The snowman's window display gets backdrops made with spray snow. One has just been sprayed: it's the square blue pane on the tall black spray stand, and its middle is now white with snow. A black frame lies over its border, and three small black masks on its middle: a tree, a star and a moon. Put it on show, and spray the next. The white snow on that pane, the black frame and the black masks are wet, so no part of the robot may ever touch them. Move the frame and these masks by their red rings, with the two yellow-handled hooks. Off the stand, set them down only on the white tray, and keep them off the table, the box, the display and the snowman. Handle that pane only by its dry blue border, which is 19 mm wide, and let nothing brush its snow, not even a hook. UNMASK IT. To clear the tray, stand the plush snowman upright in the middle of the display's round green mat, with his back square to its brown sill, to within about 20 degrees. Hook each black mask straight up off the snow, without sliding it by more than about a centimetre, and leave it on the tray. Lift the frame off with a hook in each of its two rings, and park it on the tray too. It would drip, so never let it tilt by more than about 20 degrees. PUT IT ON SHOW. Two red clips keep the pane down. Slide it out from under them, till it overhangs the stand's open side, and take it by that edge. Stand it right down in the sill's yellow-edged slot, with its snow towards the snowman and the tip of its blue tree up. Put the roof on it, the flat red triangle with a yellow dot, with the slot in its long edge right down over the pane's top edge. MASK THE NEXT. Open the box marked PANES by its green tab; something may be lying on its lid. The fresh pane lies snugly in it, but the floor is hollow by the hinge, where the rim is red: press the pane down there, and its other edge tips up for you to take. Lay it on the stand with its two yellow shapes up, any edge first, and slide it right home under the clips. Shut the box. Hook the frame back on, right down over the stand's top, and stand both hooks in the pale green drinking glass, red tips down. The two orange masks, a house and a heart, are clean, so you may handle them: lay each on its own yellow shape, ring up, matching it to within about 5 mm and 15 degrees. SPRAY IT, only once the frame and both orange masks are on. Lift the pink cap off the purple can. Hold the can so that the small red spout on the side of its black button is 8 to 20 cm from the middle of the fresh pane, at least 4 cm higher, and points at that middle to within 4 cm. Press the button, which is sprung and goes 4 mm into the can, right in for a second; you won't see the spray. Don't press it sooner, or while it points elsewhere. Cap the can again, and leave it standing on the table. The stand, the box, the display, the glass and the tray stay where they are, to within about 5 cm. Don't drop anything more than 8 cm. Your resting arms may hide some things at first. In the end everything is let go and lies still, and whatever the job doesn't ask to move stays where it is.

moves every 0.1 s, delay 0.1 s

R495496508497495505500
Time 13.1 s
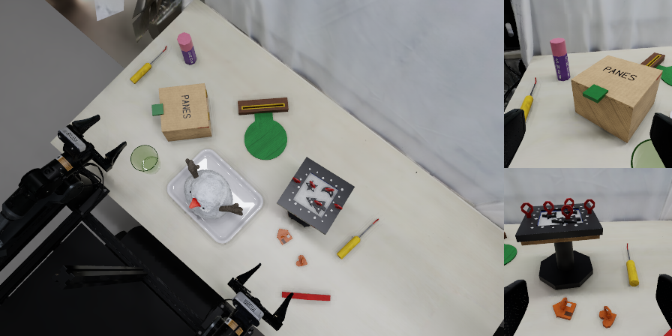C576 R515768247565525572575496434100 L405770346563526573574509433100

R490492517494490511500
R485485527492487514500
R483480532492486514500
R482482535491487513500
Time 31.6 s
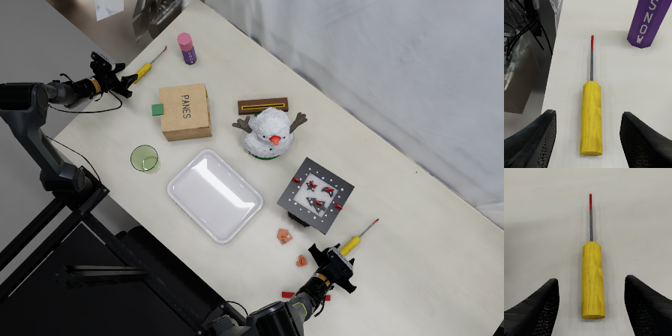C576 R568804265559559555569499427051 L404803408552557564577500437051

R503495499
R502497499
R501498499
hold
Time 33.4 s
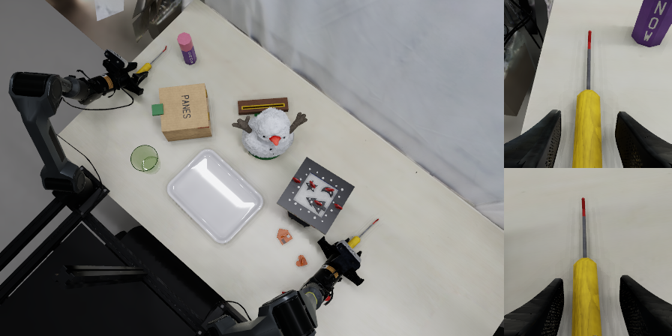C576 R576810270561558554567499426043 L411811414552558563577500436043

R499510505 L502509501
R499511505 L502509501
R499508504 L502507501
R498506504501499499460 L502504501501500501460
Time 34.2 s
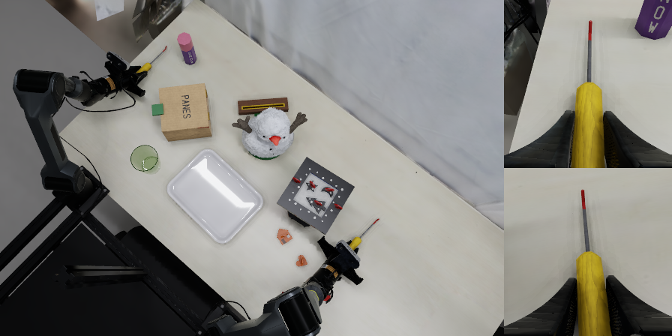C576 R576813271561557554567499425022 L411814414552558563577500436021

R498503503500499500479 L502500500500501500480
R498503502
R498503501
R498503500
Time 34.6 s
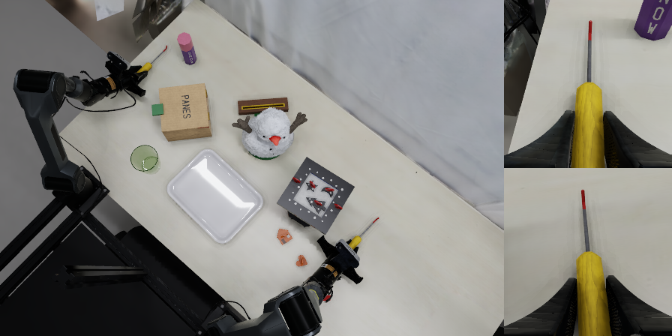C576 R576812272562556555567499426022 L411814414552558563577500436021

R498503500
R498503500
R499503500
R499503500
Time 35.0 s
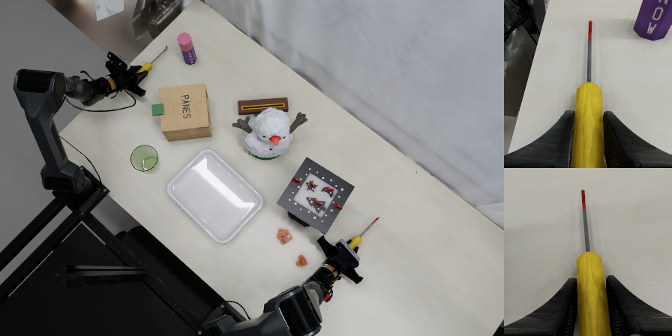C576 R576812272562556555567499426022 L411814414552558563577500436021

R499502500
R499502500
R498488499 L499488500
R498473499 L499475500
R494465493497501501490 L498465500
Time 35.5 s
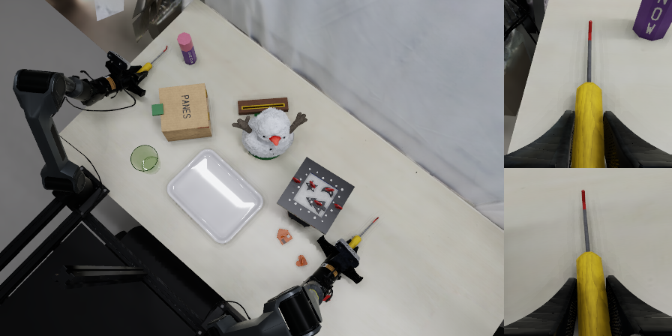C576 R576812272561558555567499426022 L411813414552558562577500436021

R492457488496502500490 L497461501501499500490
R483461483493503500490 L497474500
R474466480490502500490 L497486501
R469470478488502501490 L497495501
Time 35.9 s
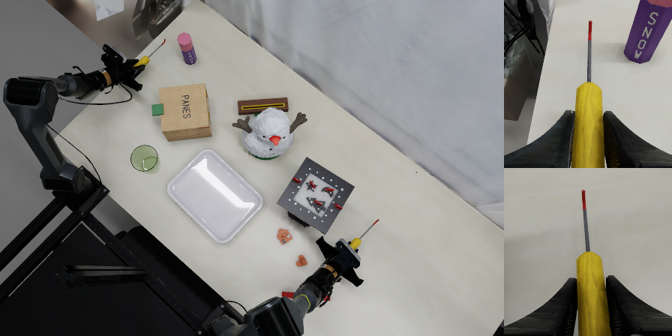C576 R571800268560563549566494425022 L412803414553557562576500435021

R470467482489500500490 L498496501
R471464487491499500490 L498496501
R471462490493498499490 L498496501
R480471493495498499490 L498497501
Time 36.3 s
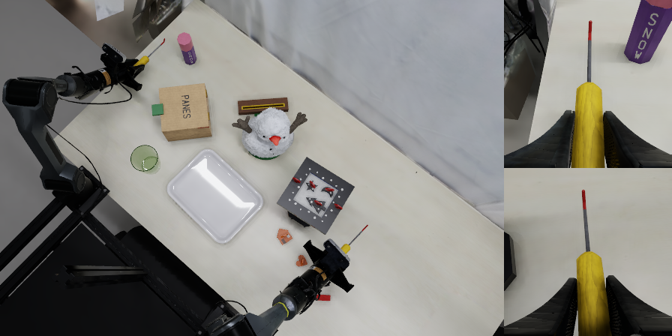C576 R561790264559569542568486428022 L411802414553558563576500436021

R480472490496498500490 L498498501
R478468488496498500490
R474462486496498500490
R482470490
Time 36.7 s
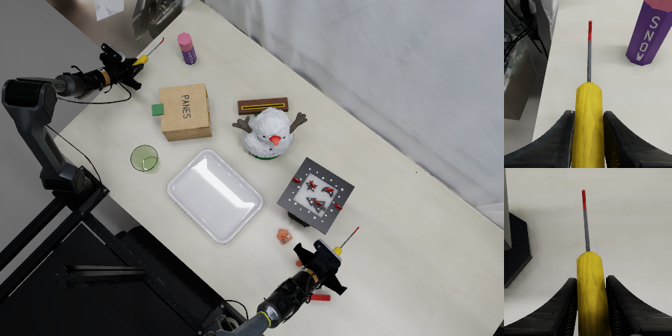C576 R554784262556573539570483430022 L411802415552557563577500436021

R482469489499499500490
R479466488499498500490
R474462485499497500490
R481470489
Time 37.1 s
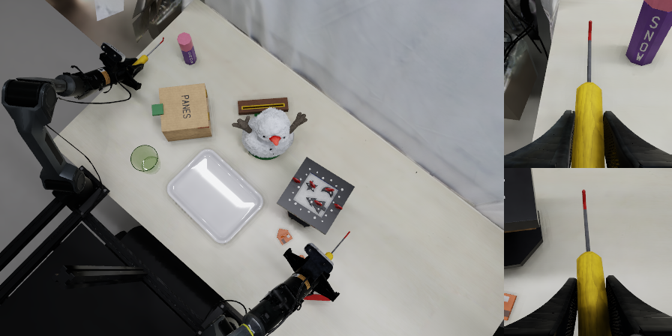C576 R546774257553576537572482433022 L411802415552557563577501436021

R478471494502496501490
R473469497504494502490
R467465499504492502490
R476473499504494501490
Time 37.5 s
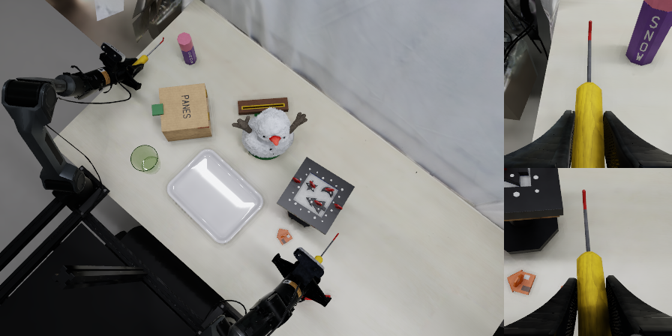C576 R538768256548578540576485437022 L411802415552557563577501436021

R479477508505493502490
R481479515505491503490
R481479519506490503490
R484481516506492502490
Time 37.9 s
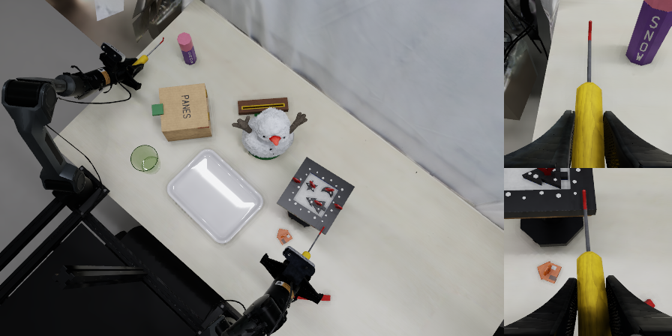C576 R531763258540579546582491444022 L411802415552557563577500436021

R493487515504495501490
R499491513503497500490
R503494512503499499490
R504495511
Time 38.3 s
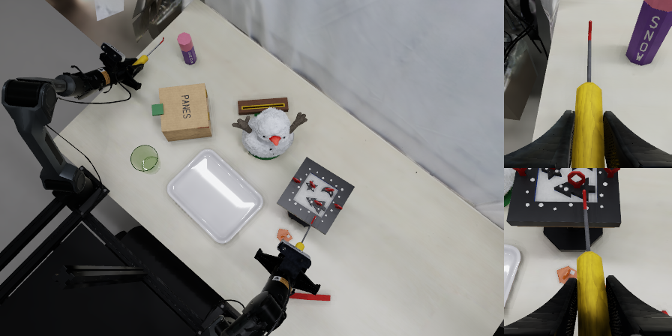C576 R528761263534579551586495450022 L411802415552557563577500436021

R506494510503500499490
R507492510504500498490
R508492510504500497490
R508492510503501497490
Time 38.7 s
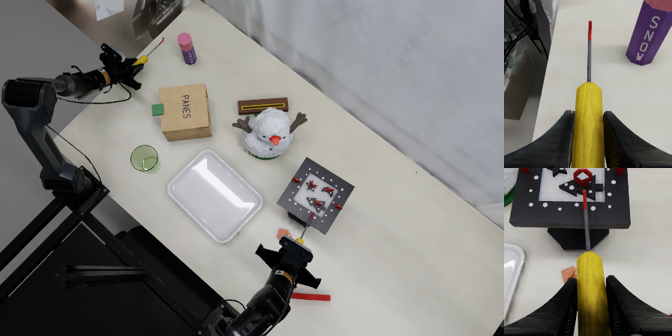C576 R528762266531580551587497451022 L411802415552557563577500436021

R507491507503501497490
R506491504503501497490
R506491501503501497490
R506491501503501496490
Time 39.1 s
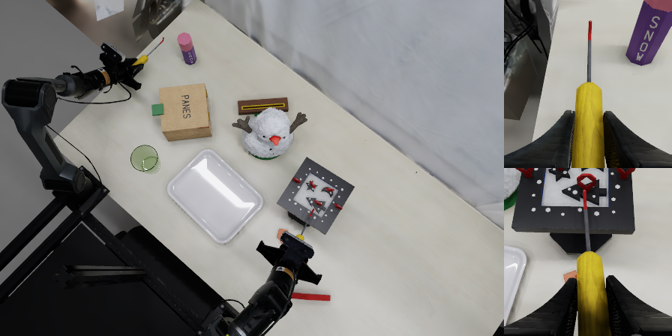C576 R528762268531580551587498451022 L411802415552557563577501436021

R505491501503501496490
R505491501503501497490
R504492501503501497490
R502493500
R502494500
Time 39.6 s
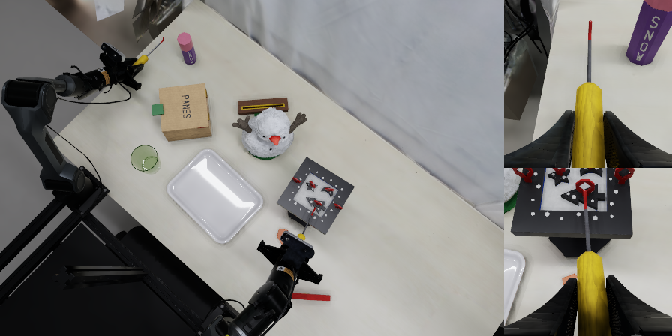C576 R529761268533579553587497451022 L411802415552557563577501436021

R501496500
R500498500
hold
hold
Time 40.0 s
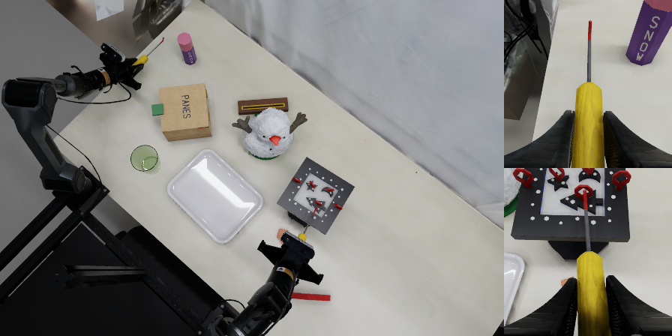C576 R529760268533578553587496451022 L411802415552557563577501436022

hold
hold
R498508505499504501490
R496516510498507501490
R498518511497508501490
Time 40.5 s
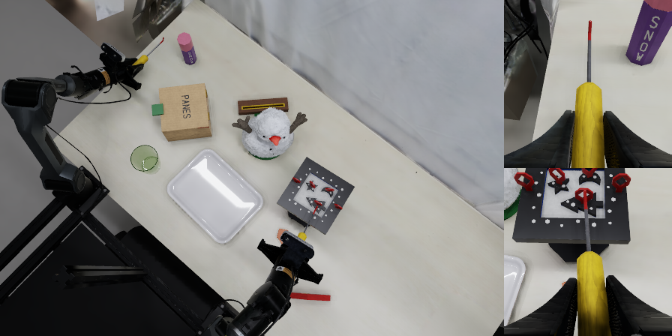C576 R529760269535577554586497449022 L411802415552557563577501436022

R500521510496507502490
R502515508496504502490
R503510508497502502490
R504505507497500501490
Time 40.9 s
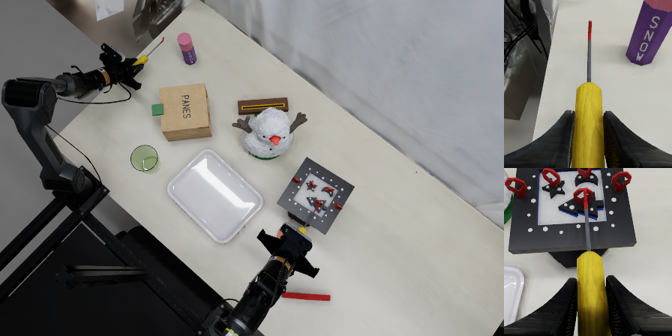C576 R529763273538578550582497443022 L411802415552557563577501436022

R505500508
R504496506
R502494504
R500487500497499501490
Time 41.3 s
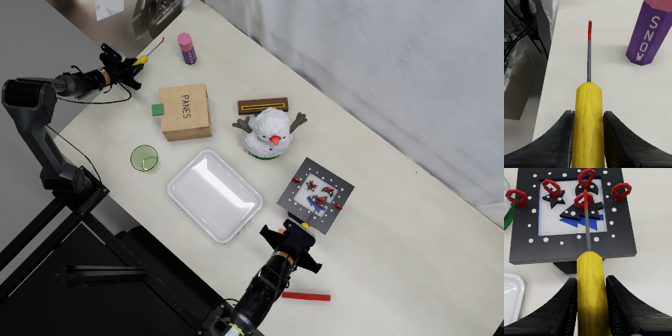C576 R531761276539577551582497443022 L411802415552557563577501436022

R499482498496499502490
R495475498495499502490
R491471498495499502490
R477482499494498503490
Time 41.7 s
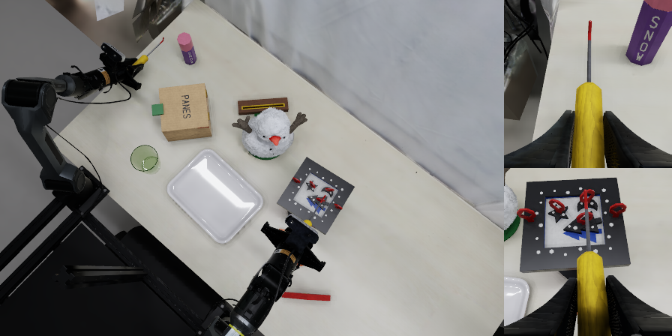C576 R531752277538577551582496443022 L411802415552557563577501436022

R464493500493497504490
R461501500492497504490
R460502500492497504490
R460502500492497503490
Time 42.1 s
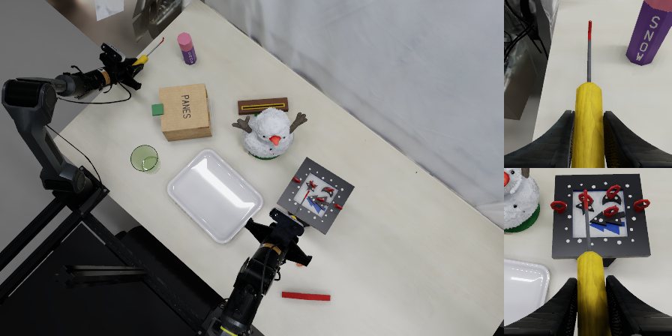C576 R520748278533581548585497447022 L411802415552557563577501436022

R458502501492497503490
R472502499494499502490
R473505499494499502490
R469509500493499502490
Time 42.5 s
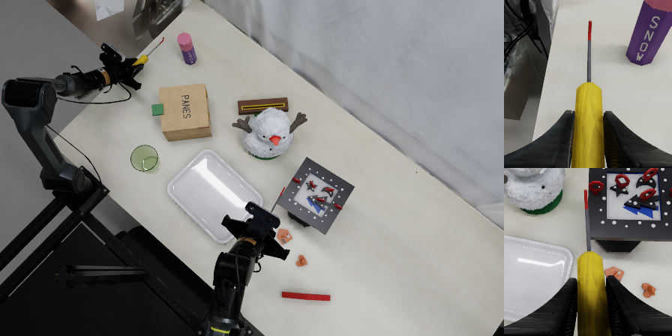C576 R506747280527584546587498452022 L411802415552557563577501436022

R466511501492498502490
R470523501492499501490
R475533500492499500490
R480537500493499500490
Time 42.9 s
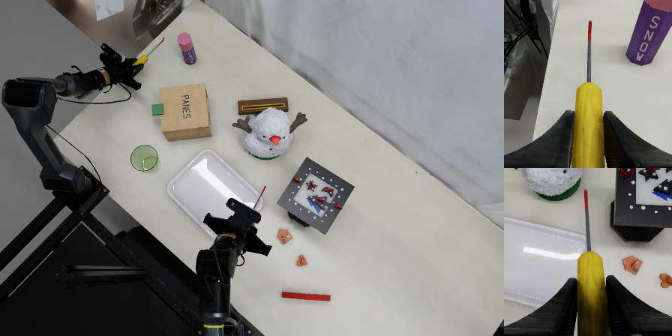C576 R495751281523587543589499455022 L411802415552557563577501436022

R484543500493499500490
R486545501495499499490
R486548502495499499490
R492536501496499499490
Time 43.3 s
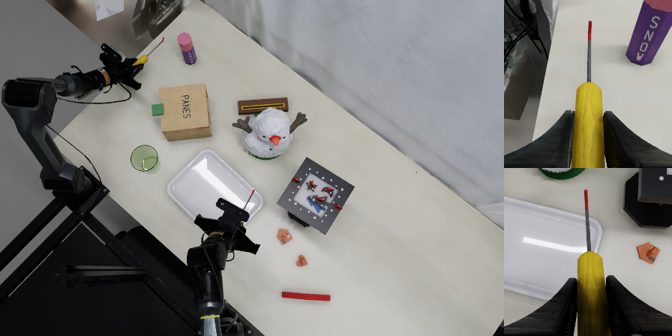C576 R489762282521589540590499456022 L411802415552557563577501436022

R492536501495499499490
R491540501494499499490
R490543501493499499490
R496541503488499502490
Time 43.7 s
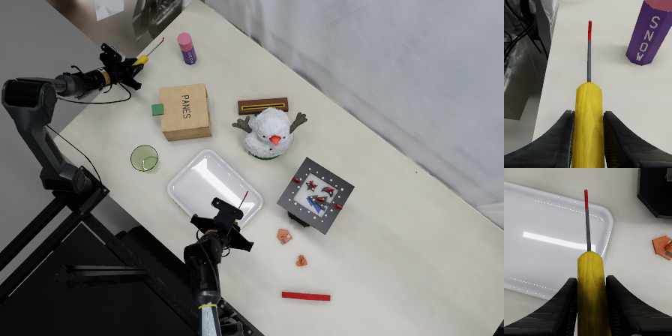C576 R485774283520591537590498457022 L411802415552557563577501436022

R501536504485499504490
R502527502487499503490
R502521503488499503490
R503518503489499503490
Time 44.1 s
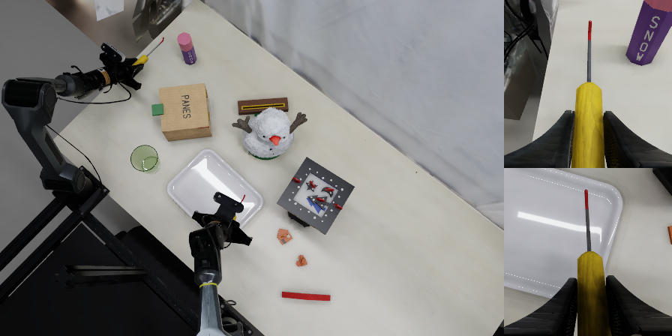C576 R485783286515595526590498457022 L411802415552557563577501436022

R504515501490499502490
R503515497492499501490
R503515495493499501490
R503514494493500500490
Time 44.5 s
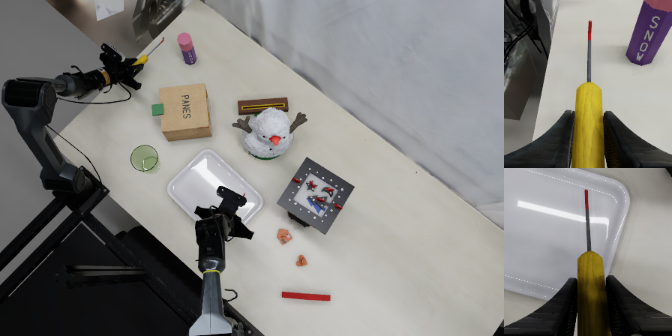C576 R485786287512597521591498458022 L411802415552557563577501436022

R502515495494500500490
R502514496495500500490
R502514497495500500490
R502514496496499500490
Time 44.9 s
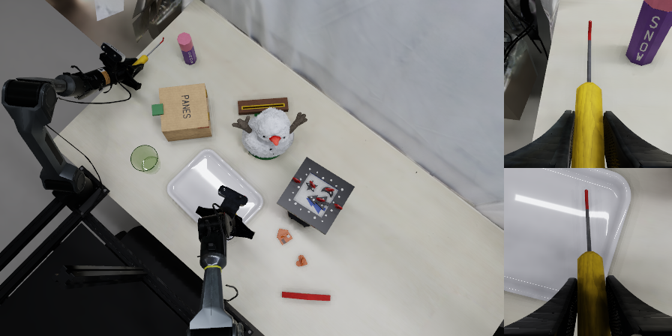C576 R485788287511598519591498458021 L411802415552557563577501436022

R502511496496499499490
R501509495497499499490
R502509493496500499490
R502508493496500499490
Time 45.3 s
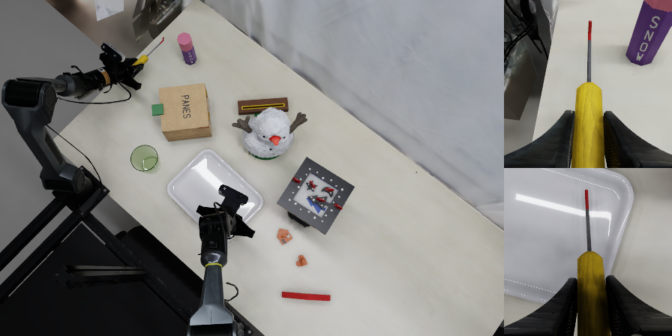C576 R485789288511598519591498458021 L411802415552557563577501436022

R502508493496500499490
R502508493496500499490
R501507493496500499490
R501505494497500499490
R501503496
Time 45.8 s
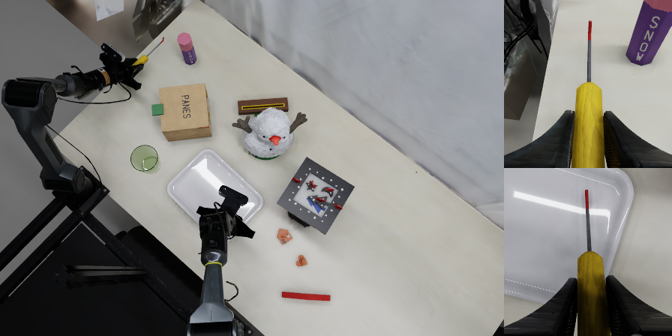C576 R485791287511598517591497458021 L411802415552557563577501436022

R501501497
R501500498
hold
hold
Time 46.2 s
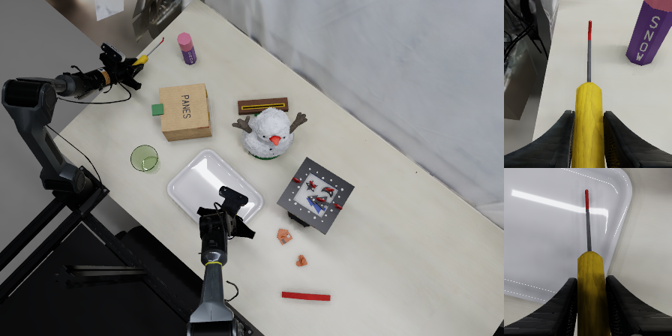C576 R486791287511598517591497459021 L411802415552557563577501436022

R497500495
R494501491
R493500486
R491498484
R491494484
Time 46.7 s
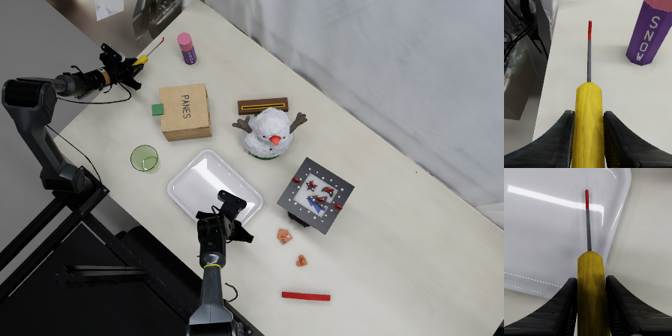C576 R484793283512598514591495458021 L411802415552557563577501436022

R490492484
R493493489
R494483490
R495472490503499500490
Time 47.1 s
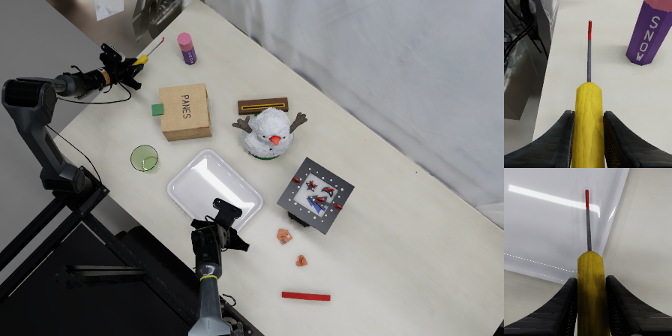C576 R482791278512598515591496458021 L411802415552557563577501436022

R496476493
R497484499
R497491503
R497492505503500501490
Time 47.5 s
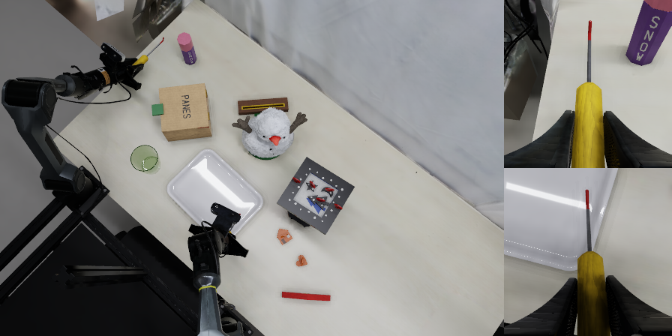C576 R481787275513598514591494459021 L411802415552557563577501436022

R498492505503500501490
R498493505
R498496503
R499499501
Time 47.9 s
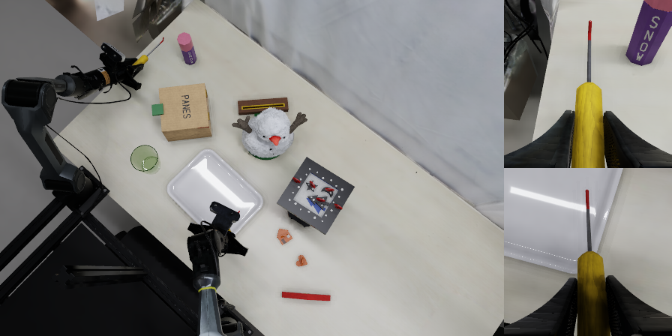C576 R481785276512598517591496459021 L411802415552557563577501436022

hold
hold
R517486493505500501490
R534472487509500501490
R546465480512499500490
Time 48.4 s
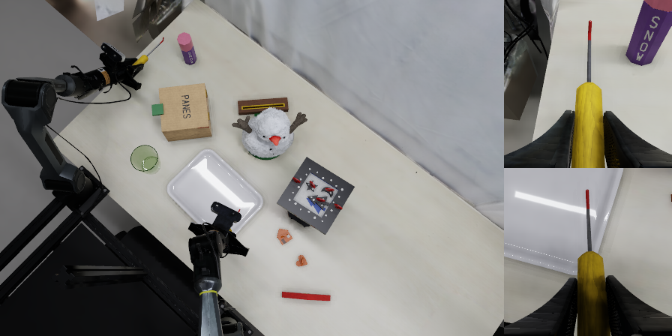C576 R485779276511597524591500458021 L411802415552557563577501436022

R549466474512498498490
R550468473513499495490
R550469474514500493490
R546475480513501491490
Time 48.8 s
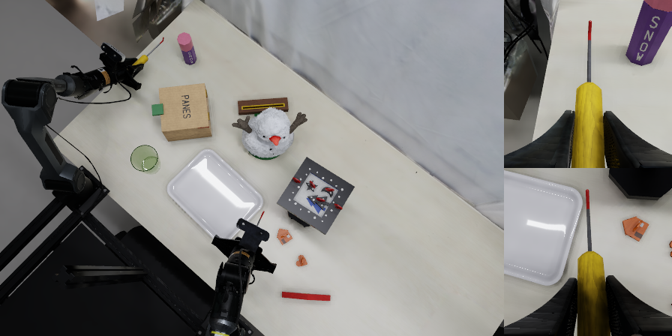C576 R501768268514592537590504457021 L411802415552557563577501436022

R541481487511501491490
R539484492510501491490
R526490497507501493490
R529492502507501493490
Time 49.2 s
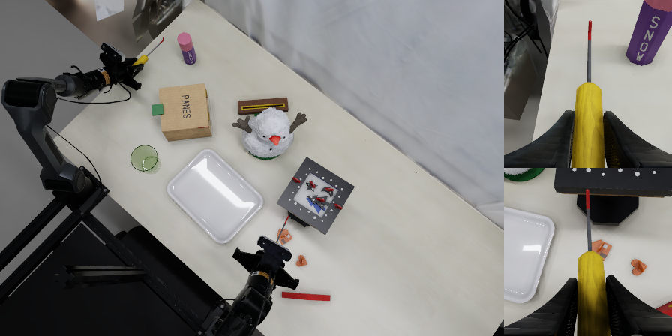C576 R515760263523584548589501455021 L411802415552557563577501436022

R532494505507502493490
R535495505506502492490
R532497506505501493490
R524500505503501496490
